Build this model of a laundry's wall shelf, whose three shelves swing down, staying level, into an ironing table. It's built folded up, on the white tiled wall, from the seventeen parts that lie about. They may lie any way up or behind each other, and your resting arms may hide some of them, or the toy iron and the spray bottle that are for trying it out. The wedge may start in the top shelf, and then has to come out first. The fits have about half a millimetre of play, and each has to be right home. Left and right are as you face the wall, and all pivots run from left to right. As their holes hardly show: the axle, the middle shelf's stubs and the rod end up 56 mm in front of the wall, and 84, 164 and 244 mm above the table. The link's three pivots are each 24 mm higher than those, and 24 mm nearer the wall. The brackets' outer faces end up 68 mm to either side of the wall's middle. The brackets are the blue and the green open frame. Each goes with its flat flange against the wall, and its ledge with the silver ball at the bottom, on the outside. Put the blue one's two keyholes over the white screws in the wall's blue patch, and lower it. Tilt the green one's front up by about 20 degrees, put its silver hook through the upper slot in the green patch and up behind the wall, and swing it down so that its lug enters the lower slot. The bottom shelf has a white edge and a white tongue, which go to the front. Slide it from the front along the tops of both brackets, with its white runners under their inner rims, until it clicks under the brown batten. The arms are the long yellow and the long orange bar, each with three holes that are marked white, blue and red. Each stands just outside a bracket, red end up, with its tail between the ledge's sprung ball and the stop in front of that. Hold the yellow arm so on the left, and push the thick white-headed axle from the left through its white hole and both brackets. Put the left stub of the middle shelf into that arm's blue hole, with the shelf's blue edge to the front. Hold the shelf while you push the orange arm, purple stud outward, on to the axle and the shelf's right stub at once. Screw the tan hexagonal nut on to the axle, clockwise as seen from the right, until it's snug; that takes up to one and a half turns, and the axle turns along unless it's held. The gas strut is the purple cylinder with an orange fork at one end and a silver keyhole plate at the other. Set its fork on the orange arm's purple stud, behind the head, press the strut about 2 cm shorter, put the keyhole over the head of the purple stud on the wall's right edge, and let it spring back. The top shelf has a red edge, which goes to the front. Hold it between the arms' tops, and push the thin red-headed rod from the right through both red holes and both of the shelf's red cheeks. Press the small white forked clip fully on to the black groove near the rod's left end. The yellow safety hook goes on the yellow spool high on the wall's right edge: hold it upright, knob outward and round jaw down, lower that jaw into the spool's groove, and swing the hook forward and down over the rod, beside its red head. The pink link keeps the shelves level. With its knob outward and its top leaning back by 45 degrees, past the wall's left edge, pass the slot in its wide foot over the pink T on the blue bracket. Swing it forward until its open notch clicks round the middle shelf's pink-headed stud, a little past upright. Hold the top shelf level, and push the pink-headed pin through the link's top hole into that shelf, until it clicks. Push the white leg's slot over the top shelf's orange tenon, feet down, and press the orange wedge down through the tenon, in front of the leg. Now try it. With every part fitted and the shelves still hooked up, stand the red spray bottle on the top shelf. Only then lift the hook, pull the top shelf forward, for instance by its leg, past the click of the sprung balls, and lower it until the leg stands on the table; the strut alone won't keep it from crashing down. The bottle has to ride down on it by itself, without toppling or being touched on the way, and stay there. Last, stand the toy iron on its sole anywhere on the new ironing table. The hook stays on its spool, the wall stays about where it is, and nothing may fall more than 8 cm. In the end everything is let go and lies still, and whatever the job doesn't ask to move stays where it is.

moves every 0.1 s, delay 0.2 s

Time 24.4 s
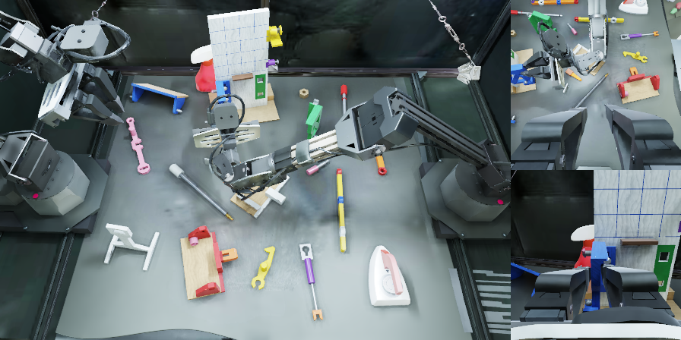C557 R480673413482501598402499482010 L444625359559581499502500600018

R501505501
R502505501
R501504501
R501504501
R501506501
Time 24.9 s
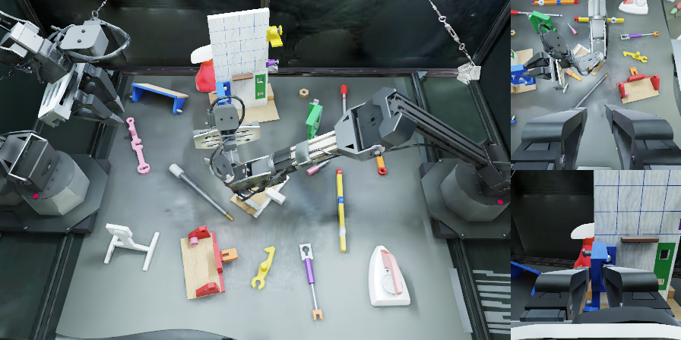C557 R480674413482500598402499482010 L444625359559581499502500600018

R501506501
R501507501
R501508501
R502509501
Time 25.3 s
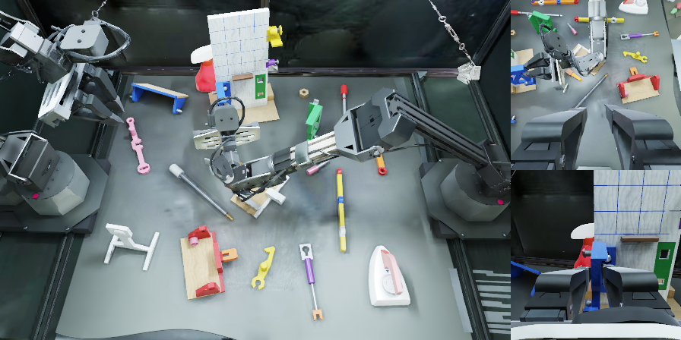C557 R480675413482500598402499482010 L444625359559581499502500600018

R502508501
R500500500500500500491
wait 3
R501501500
R503501501500498500491
R503502501500498498491
R502501501500499496491
R500501500499499497491
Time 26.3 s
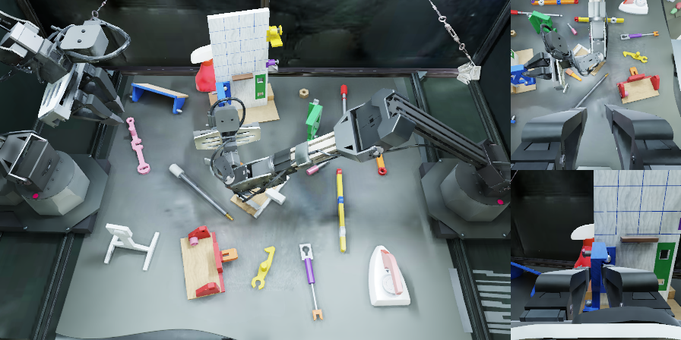C557 R480675413482499598402499482010 L444625359559581499502500600018

R499500500
R499500500499500501491
R499500500498500503491
R499500500498500505491
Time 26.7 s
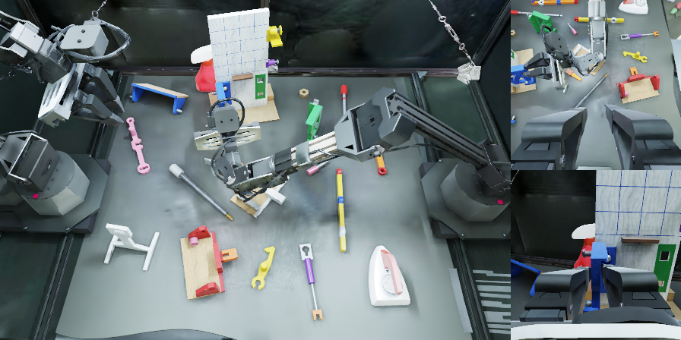C557 R480675413481499598402502481010 L444625359559581499502500600018

R500500500498500506491
R501500500498499504491
R502501500
R501500499500499500491
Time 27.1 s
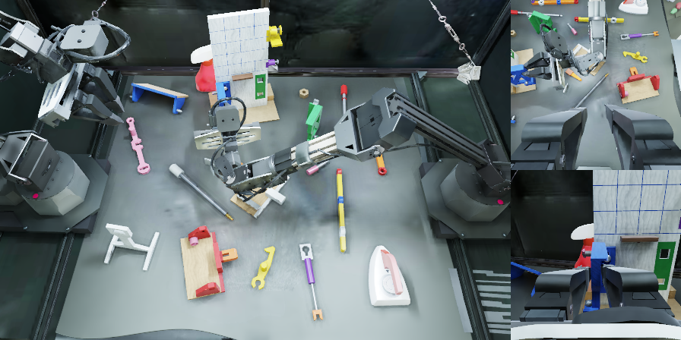C557 R480675413482499598402498482010 L444625359559581499502500600018

R500501499499500498491
hold
hold
R500500499
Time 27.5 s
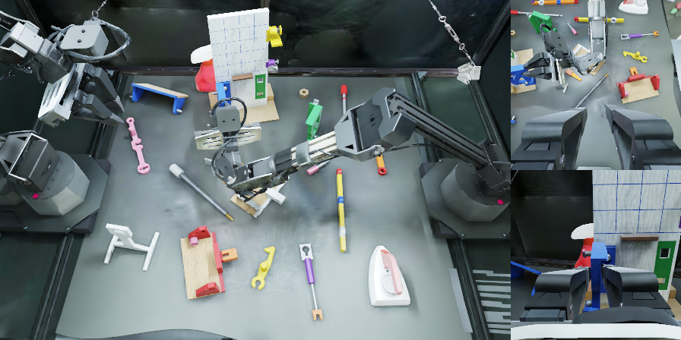C557 R480675413481499598402499481010 L444625359559581499502500600018

R500502500
R500500500
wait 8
R500502500
R500502500
R500504500
R500505500
R500505500
R500505500
R500505500
R500504500
R500504500
R500503500
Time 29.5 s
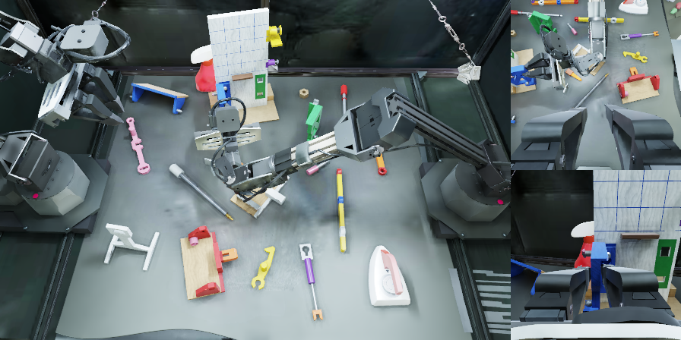C557 R480676413481500598402499481010 L444625359559581499502500600018

R500502500
R500502500
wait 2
R500501500500500500517
R500501500500500500517
R501500500500500500513
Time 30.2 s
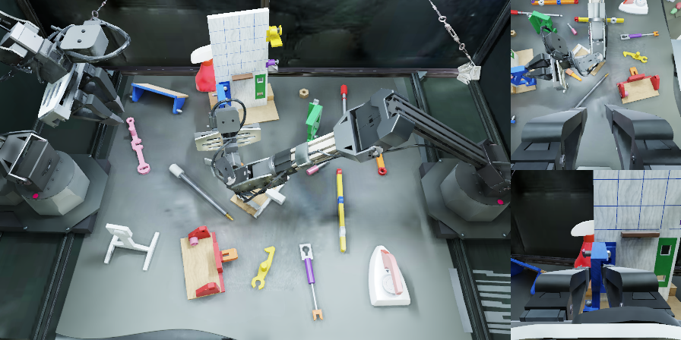C557 R480677413481500598402499481011 L444625359559581499502500600018

R500498499
R500497498
R500498498
R500497498
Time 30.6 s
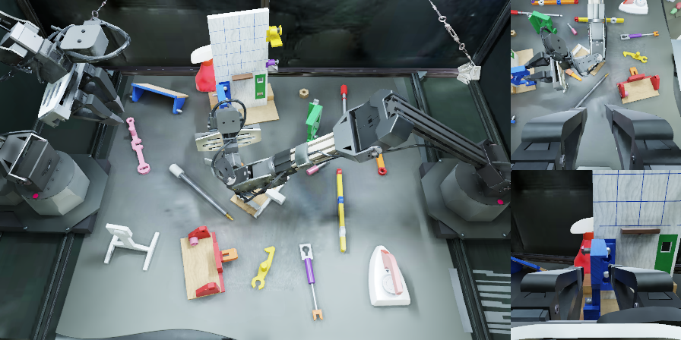C557 R480678414481500598402499481025 L444625359559581499502500600018

R500497499
R500498499
R500498499
R500498499
R500498500
R500497500
R499497500
R499498500
hold
R500498500
hold
R500498500
hold
R500498500
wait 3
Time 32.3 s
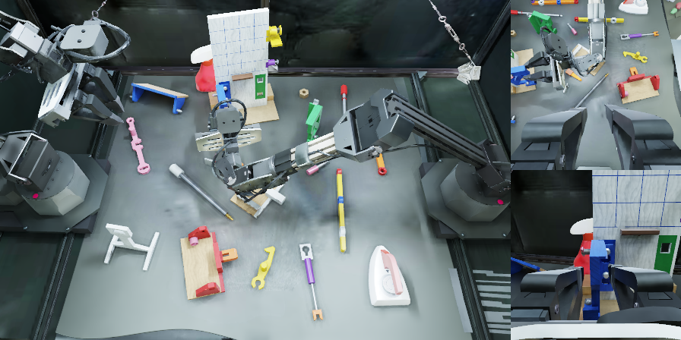C557 R480677414481500598402499481025 L444625359559581499502500600018

R502500491 L500500500500500500525
R504500481 L500500500500500500525
R507500467499497498500 L500500500500500500514
R510500456498494497500
R520494453494487493500 L508504503503505502500
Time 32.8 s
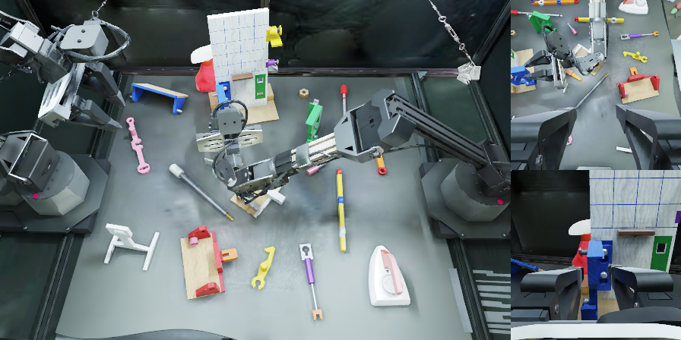C557 R481677411482500598402499482025 L444625359559581499502500600042

R530487455491482489500 L516508507506509504500
R542478460489478486500 L529512512509514506500
R551475461488476485500 L537514514511518508500
R556474464488475483500 L546518517514522510500
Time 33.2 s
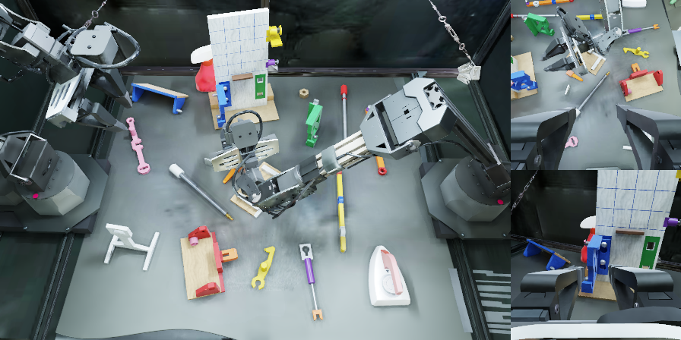C557 R488672396467510594406506466025 L448627360556583499511494599043

R558475466488475483500 L551519519516525510500
R560476468488476483500 L555520520517527510500
R560477469488476483500 L555519521517527510500
R556481472489478485500 L556519522518527511500
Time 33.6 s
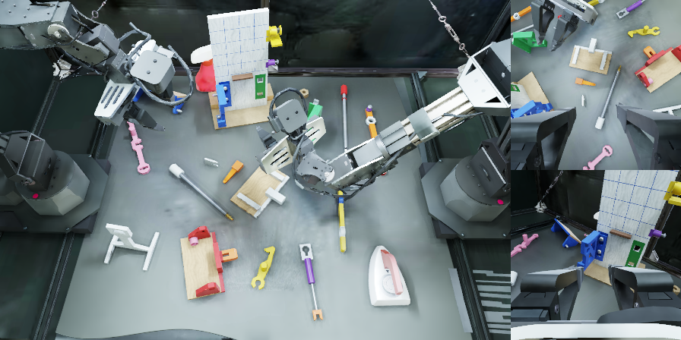C557 R504660385447528580419513442025 L462634365546589500537481591043

R551483474489480486500 L555518522518527511500
R546487476490482487500 L554518523518527511500
R542488477490483487500 L553517523518527510500
R539489477490484487500 L552518523518527510500
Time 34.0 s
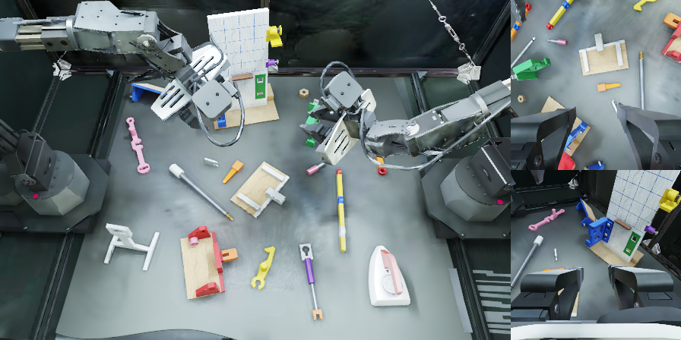C557 R525648376434547559441516421025 L482642372533594506570471566043

R538490478490484488500 L552517523518527510500
R540487478490484487500 L551517523519528510500
R541482478489484487500 L550516522519528510500
R540480478489484487500 L548517521519528509500
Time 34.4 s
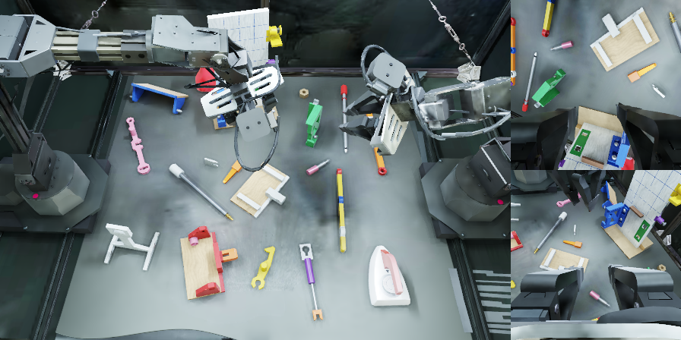C557 R543639368430562537464514408025 L504653382522596519593473525043

R537479478489485487500 L547516520518528509500
R529483480490487488500 L543516520518527509500
R522486482492489490500 L539516520517526508500
R515491485493491491500 L529513516514522506500
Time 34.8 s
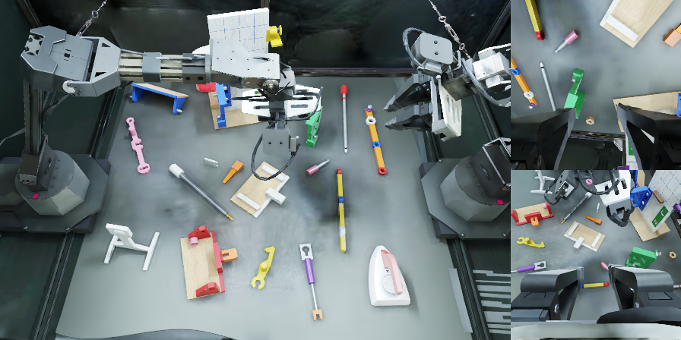C557 R559630361434573516484507401025 L521664390518592533598486485043

R510493487494492492500 L522510514512518505500
R501498491496495494500 L514505512508511501500
R494502495498498495500 L509503510504505499500
R490503496499499496500 L505495506502502498500
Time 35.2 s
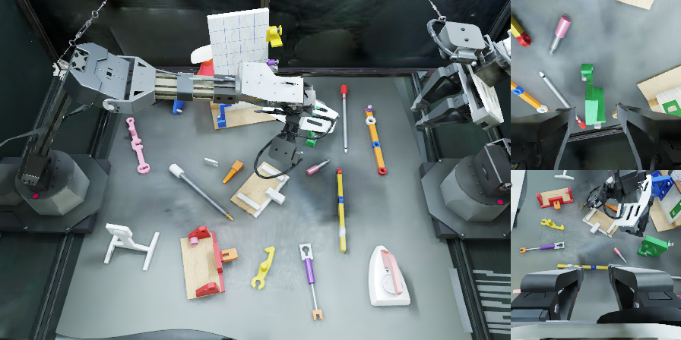C557 R568625357438578504495501400025 L530674395519588543591501458043

R489504497499499497500 L501491505
R489504497499499497500 L500485504
R489505497499499497500 L500485503
R491504498 L501484503500500497500
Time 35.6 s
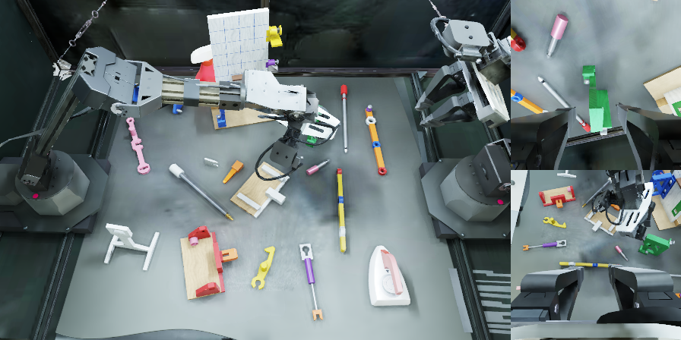C557 R568624356439579503496500400025 L532677396519587544589503455043

R495502499 L500484503
R497501500 L500486503
L501486501
L501489499
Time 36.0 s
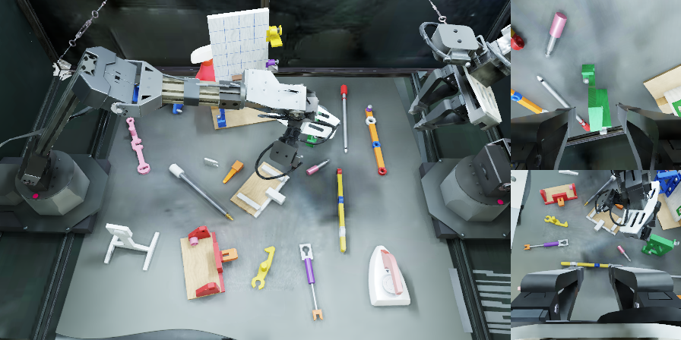C557 R566625356440580502497500400025 L532677397520587545589503455043

L500493500
L500496500
hold
hold
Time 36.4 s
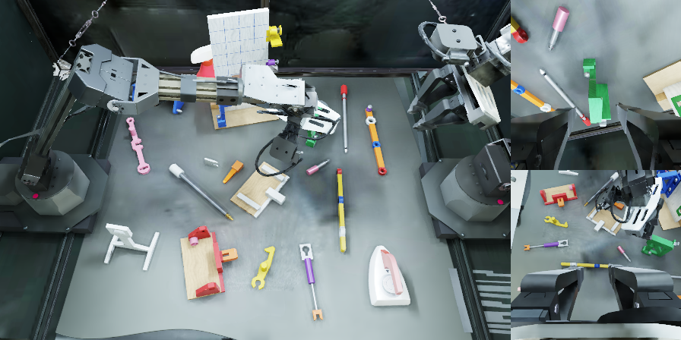C557 R566625356440580502497500400025 L532674397521587545589501455043

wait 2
L492496497498496498500
L484492493495492497500
L471487487491486495500
L463486483488482494500
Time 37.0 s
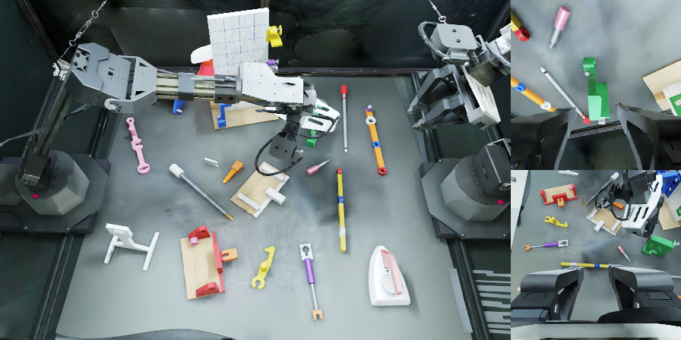C557 R566625356440580502497500400025 L531672397522587544590499457043

L455483478484477492500
L451482476482473490500
L449482475480471489500
L449482476480471489500
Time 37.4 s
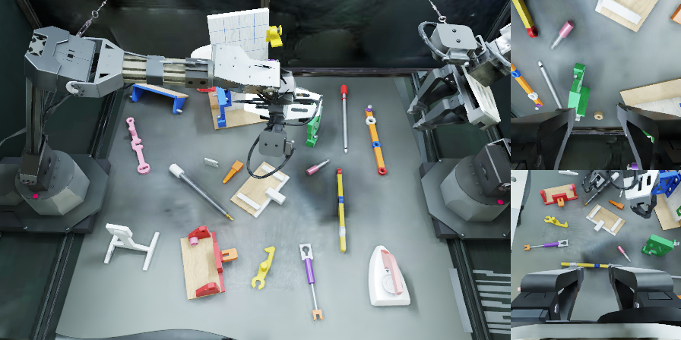C557 R566625356440580502497500400025 L519664391521591535597484482043

L450483476480471490500
L450484476480471490500
L450485476479471490500
L451485476479472490500
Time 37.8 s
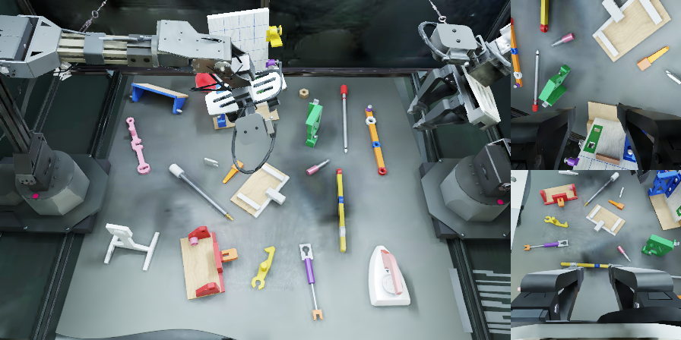C557 R566625356440580502497500400025 L501653384526594522592469523043

L453487477480473491500
L456489477481475492500
L463494481484479495500
L469497484487483496500
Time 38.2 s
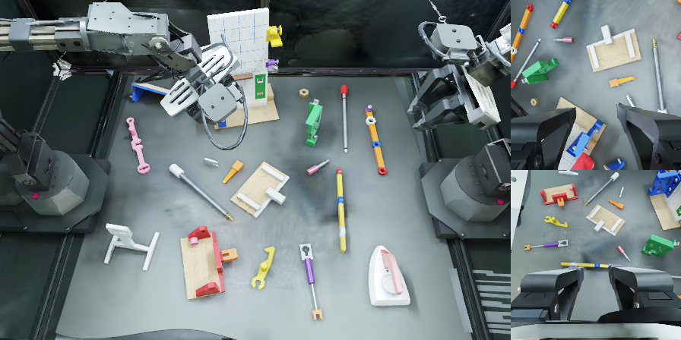C557 R566625356440580502497500400025 L484643376535593509573466560043

L476502487491488499500
L481504490493491500500
L490509492495495502500
L497512494497498503500
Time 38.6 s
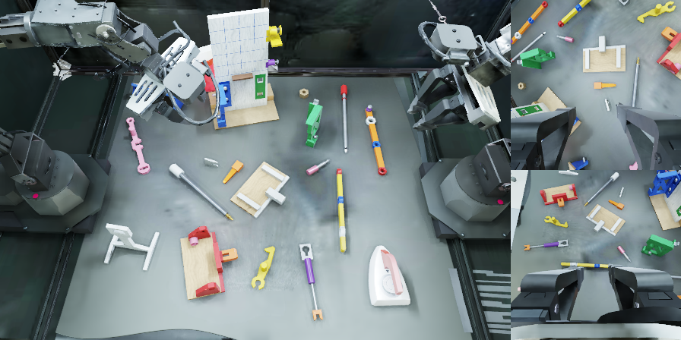C557 R566625356440580502497500400025 L473637372543590504556470577043

L501515496498499505500
L502515496498500505500
L502515496499500505500
L503514497499500504500
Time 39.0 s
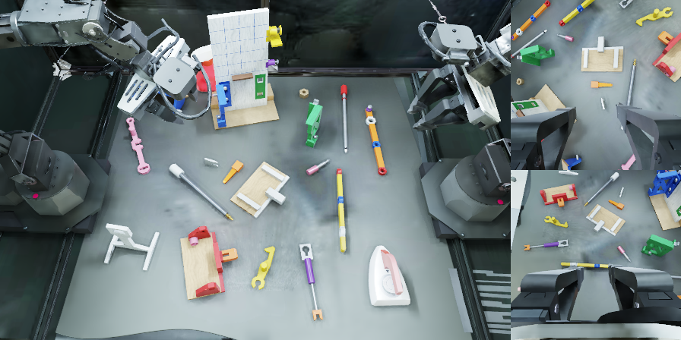C557 R566625356440580502497500400025 L470636372544590504553471580043

L503512497499500504500
L502508498
L501505499
L500502499
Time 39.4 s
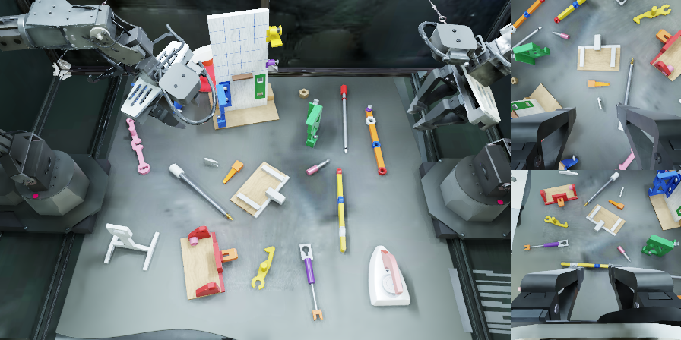C557 R566625356440580502497500400025 L471639371541591503554473580043

hold
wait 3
L507504504502503501500
L515507507504507502500
L526508511508512504500
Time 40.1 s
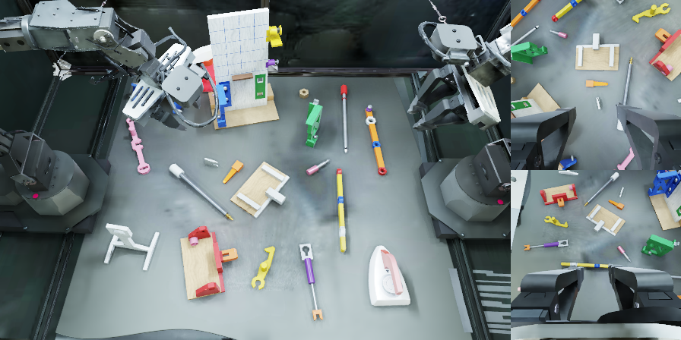C557 R566625356440580502497500400025 L471640371539592503555474580043

L535507515510515504500
L544508518514519506500
L550509521516523508500
L553510522517525509500
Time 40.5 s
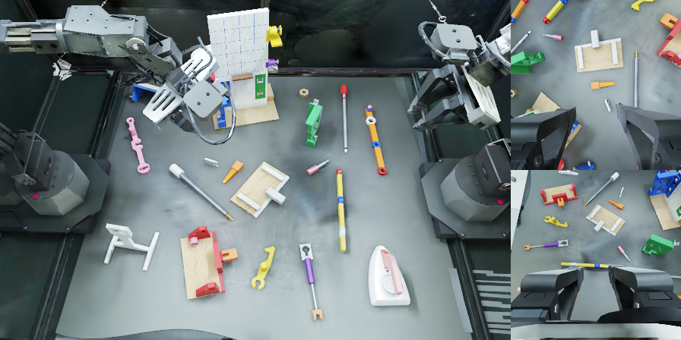C557 R566625356440580502497500400025 L480645373533594505568472567043

L553510521518526509500
L552509520518527509500
L552508519518528509500
L550509520518527509500
